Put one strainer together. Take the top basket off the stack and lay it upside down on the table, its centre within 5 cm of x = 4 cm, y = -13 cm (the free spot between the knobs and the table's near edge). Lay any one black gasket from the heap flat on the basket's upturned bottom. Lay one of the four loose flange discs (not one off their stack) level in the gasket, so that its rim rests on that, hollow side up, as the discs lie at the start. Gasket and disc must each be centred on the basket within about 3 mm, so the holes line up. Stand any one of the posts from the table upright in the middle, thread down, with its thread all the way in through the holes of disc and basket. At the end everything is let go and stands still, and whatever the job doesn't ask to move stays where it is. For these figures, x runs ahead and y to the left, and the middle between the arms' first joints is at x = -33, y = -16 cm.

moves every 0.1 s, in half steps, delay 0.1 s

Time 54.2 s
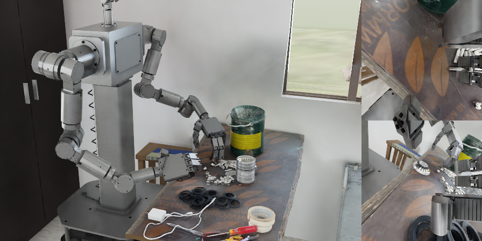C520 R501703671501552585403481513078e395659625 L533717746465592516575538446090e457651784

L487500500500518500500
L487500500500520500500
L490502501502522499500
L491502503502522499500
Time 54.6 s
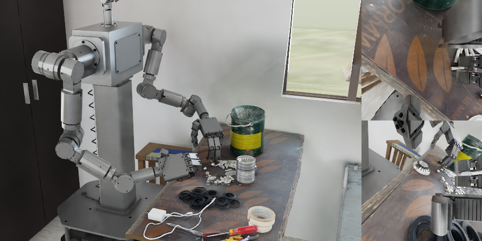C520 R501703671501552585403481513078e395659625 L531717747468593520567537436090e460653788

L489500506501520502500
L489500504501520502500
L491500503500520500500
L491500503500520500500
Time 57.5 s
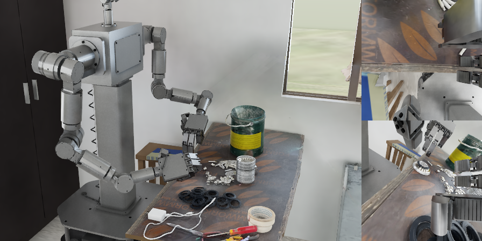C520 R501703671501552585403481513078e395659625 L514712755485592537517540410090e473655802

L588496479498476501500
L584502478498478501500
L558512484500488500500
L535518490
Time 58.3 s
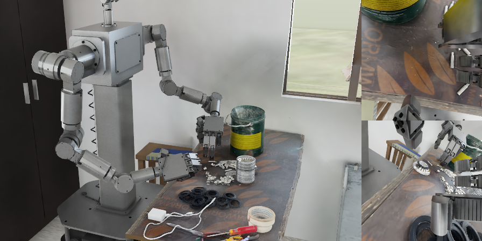C520 R501703671501552585403481513078e395659625 L533714749478592533532538413090e486651799

L502508499
L501516497
L502518499
L504516499
L501508502500496500500
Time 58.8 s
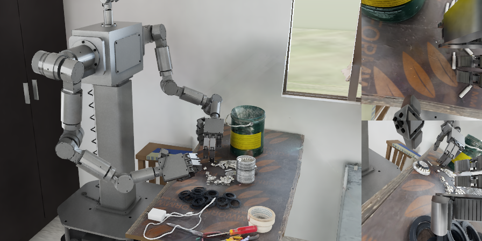C520 R501703671501552585403481513078e395659625 L534717748479592533532538413090e486650799

L498502505500492500500
L495502504500490500500
L494500502500490500500
L494500502500492500500
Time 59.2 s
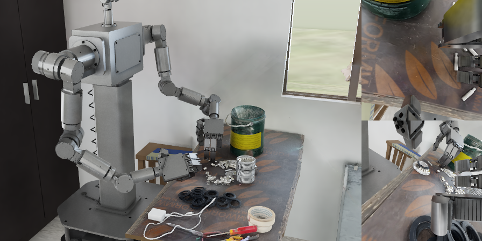C520 R501703671501552585403481513078e395659625 L534718750477592532537539415090e484652799

L494502502500492500500
L494500502500490500500
L494500502500490500500
L496502501500492500500
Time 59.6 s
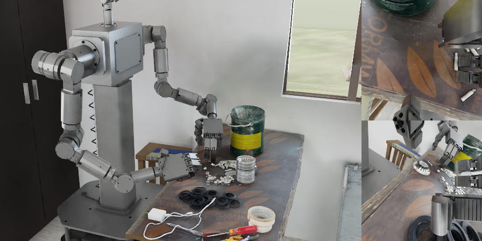C520 R501703671501552585403481513078e395659625 L533718750475592531543539418090e479653798

L496500501500492500500
L494500502500490500500
L494500502500490500500
L493488498
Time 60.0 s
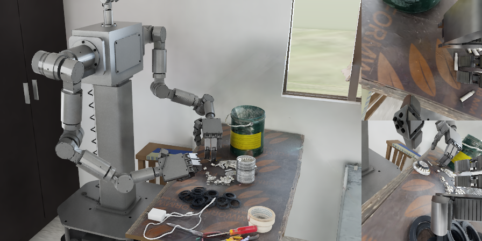C520 R501703671501552585403481513079e395659625 L532718750473592529548539421090e474654796

L490476495
L470484504
L455496516
L460504514
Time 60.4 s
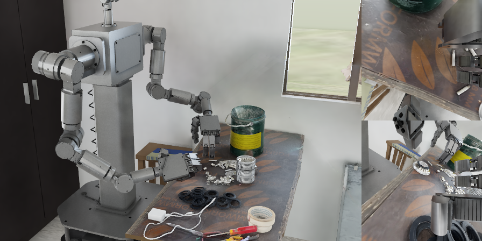C520 R501703671501552585403481513079e395659625 L528714751473592528550538422090e469655796

L472508510
L485504505
L496502501
hold
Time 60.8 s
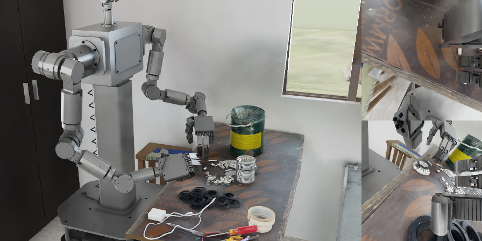C520 R501703671501552585403481513079e395659625 L522716753472592529549539422090e463656796

hold
L501506497
L503514497
L512512498
L522504501
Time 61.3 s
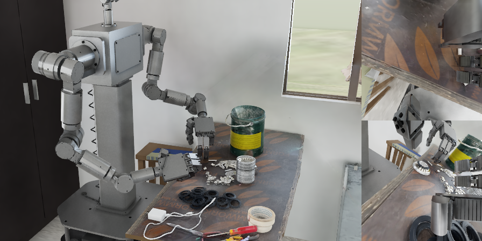C520 R501703671501552585403481513079e395659625 L523717752472592528549539422090e464656796

L524500502
L524500502
L526500501
L526500501
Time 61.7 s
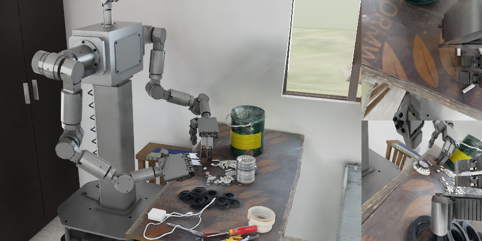C520 R501703671501552585403481513079e395659625 L528717752472592528549538422090e469655797

L524500502
L522500503
L499486496498496501500
L476474494498494501500
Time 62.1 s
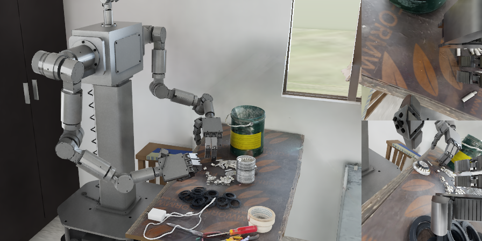C520 R501703671501552585403481513079e395659625 L532717753472592528550538422090e472654796

L450480480500476500500
L434484464500456500500
L433492462498456501500
L438500465498460501500
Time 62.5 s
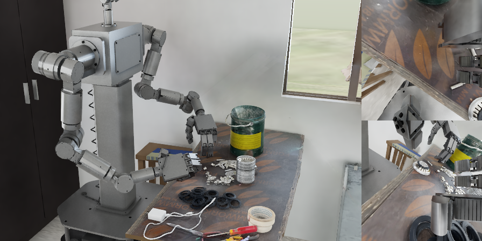C520 R501703671501552585403481513079e395659625 L522713747468592521566538435090e453652787

L445508471499464503500
L451510475499468503500
L461510480499476503500e432470499
L469510486499480503500e445486520
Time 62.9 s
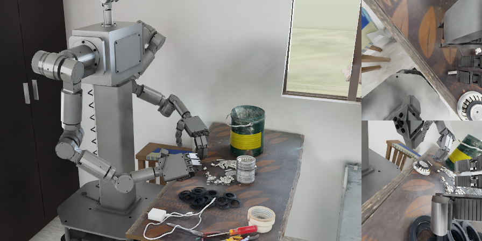C520 R501703671501552585403481513079e395659625 L511714741463592511580537453090e433641777

L485506495502490499500
L495502498
hold
hold
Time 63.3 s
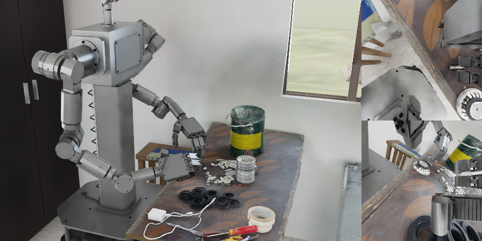C520 R501703671501552585403481513079e395659625 L508715739462592510583538458090e427640779

hold
L500508500
L500518500501498502500
L500516500499504503500e505526537
L501510502501512502500e507536550
L502508506502518499500
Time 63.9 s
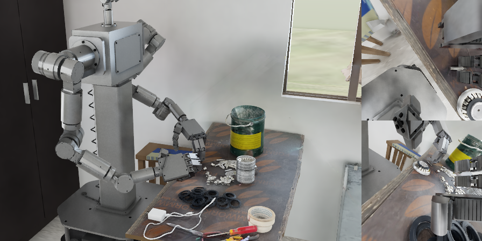C520 R501703671501552585403481513079e395659625 L508717739461592510581539457090e428643783

L501502504499520498500
L501500504500520500500
L501500504502520499500
L504500505501520497500
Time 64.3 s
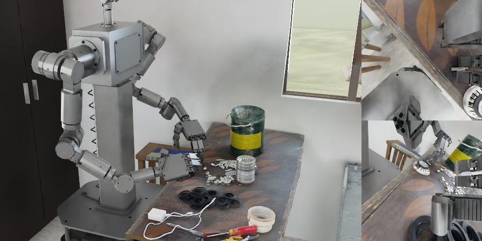C520 R501703671501552585403481513079e395659625 L508718740463592515574539445090e433648789

L502500506500520500500
L501500504500520500500
L504500505499520498500
L504500505500520500500
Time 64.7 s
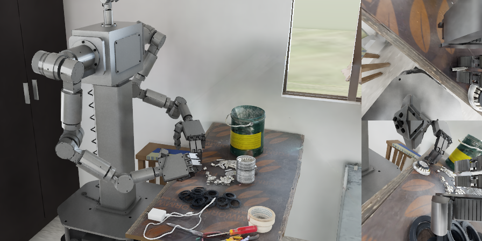C520 R501703671501552585403481513079e395659625 L509718741467592521565538435090e440652794

L503500503500520500500
L503500503499520498500
L504500505502520499500
L504498505502520499500
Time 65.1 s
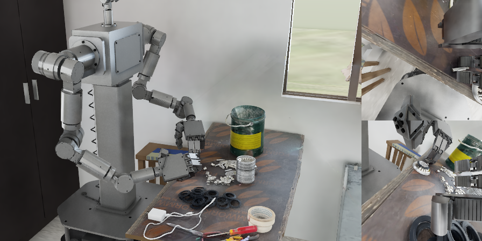C520 R501703671501552585403481513079e395659625 L509718742470592525555538426090e447655798

L506498504500520500500
L505500502500520500500
L505500502499520498500
L503500503500520500500
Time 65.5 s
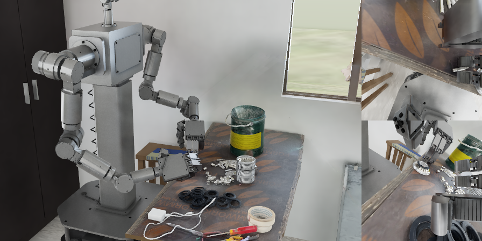C520 R501703671501552585403481513079e395659625 L510718743474592530543538418090e456657800

L505498502500520500500
L505498502500520500500
L506500504500520500500
L506500504499520498500
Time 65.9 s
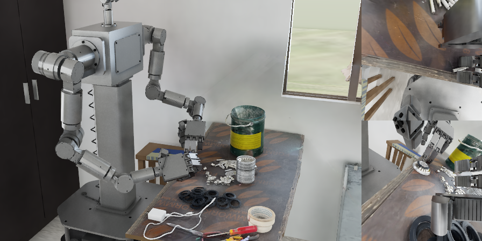C520 R501703671501552585403481513079e395659625 L511718743479592533530538413091e465657802

L505500502500520500500
L498500505500518500500
L492498507500514500500
L486500507500506500500
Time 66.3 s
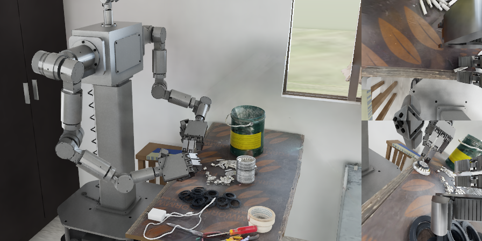C520 R501703671501552585403481513079e395659625 L511718744484592535517538409091e472656804

L484500508
L489500504
hold
hold
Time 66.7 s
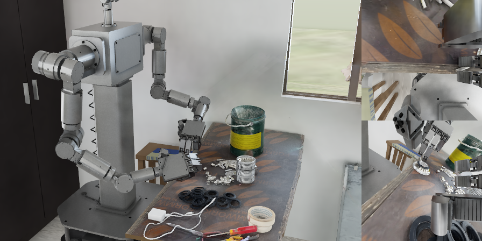C520 R501703671501552585403481513079e395659625 L508718746485592536516538409091e470656804

hold
L505498490502502499500
L508498480
L502500482
L493504487
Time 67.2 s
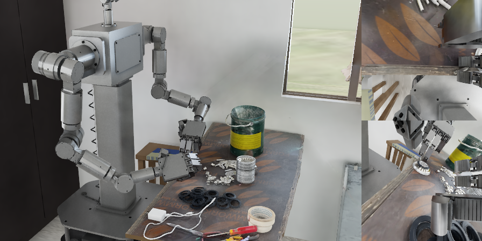C520 R501703671501552585403481513079e395659625 L509718744486592537515539409091e471656803

L492502494
L492502501
L491502503
L491500503
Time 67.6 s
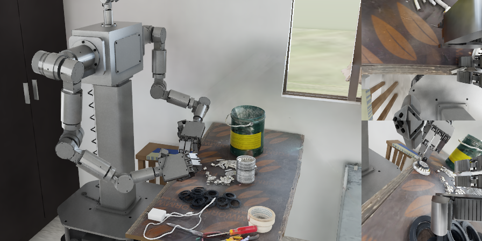C520 R501703671501552585403481513079e395659625 L508718743486592537515539409091e470656803

L494500502
hold
hold
hold
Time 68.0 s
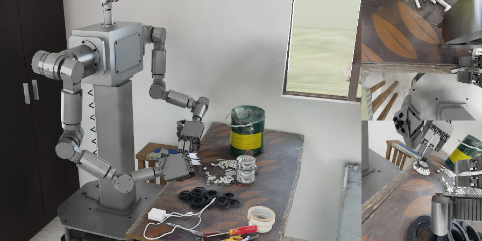C520 R501703671501552585403481513079e395659625 L507718743486592537516539409091e469656803

L504496499
L509492497
L508484499
L503476503
L500468506
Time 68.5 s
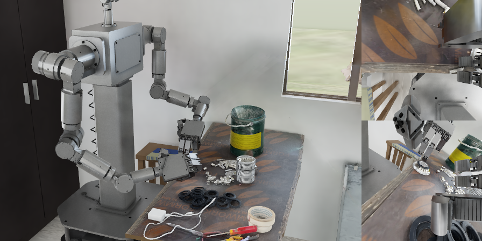C520 R501703671501552585403481513079e395659625 L508716743485592537515539409091e470656803

L500464506
L500484500495494493460
L500504494492486488460
L497516486483472483495
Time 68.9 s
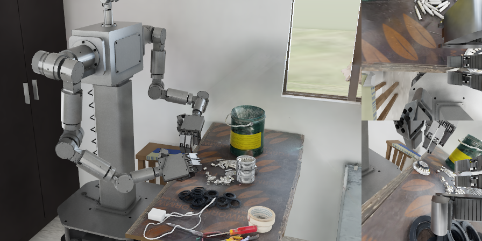C520 R501703671501552585403481513079e395659625 L508711743488593535519537409047e465657803

L497520480474460475490
L493524479472454474500
L492524477472452474500
L492522477472452474500
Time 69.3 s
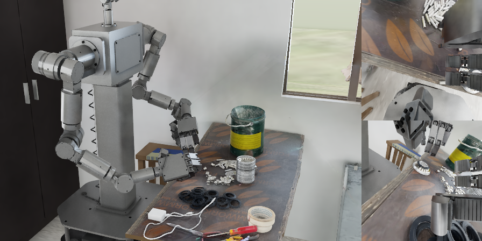C520 R501703671501552585403481513079e395659625 L508715738502599514551511414038e443655801

L494520477469452473500
L494518479470452475500
L497516480470454477500
L500514483474464482500
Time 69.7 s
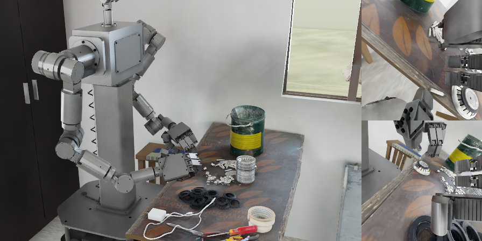C520 R501703671501552585403481513079e395659625 L508719733524597497576479438038e432649792

L502514487479470484500
L504518492488484490500
L502524495494496500500
L504514501
